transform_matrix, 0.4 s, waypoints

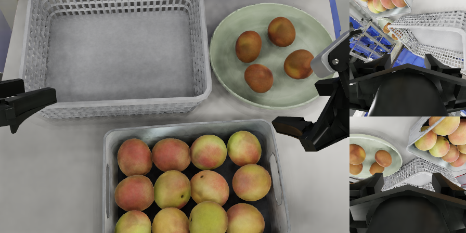R 324 -160 152, 42 52 -74, -69 71 10, 78. L 325 202 187, 53 -69 -49, 48 72 -49, 65. Camera 3 1 726, 47 2 -88, 1 -100 -2
right matrix: -0.582 -0.694 0.424 0.324 -0.470 0.713 0.521 -0.160 -0.664 0.104 -0.741 0.152; gripper: 0.078
left matrix: -0.694 0.484 0.532 0.325 -0.023 0.724 -0.689 0.202 -0.719 -0.491 -0.491 0.187; gripper: 0.065

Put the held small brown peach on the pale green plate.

right matrix: -0.608 -0.674 0.420 0.299 -0.412 0.720 0.558 -0.148 -0.679 0.166 -0.716 0.160; gripper: 0.079
left matrix: -0.694 0.484 0.533 0.325 -0.024 0.725 -0.689 0.202 -0.720 -0.491 -0.491 0.187; gripper: 0.066
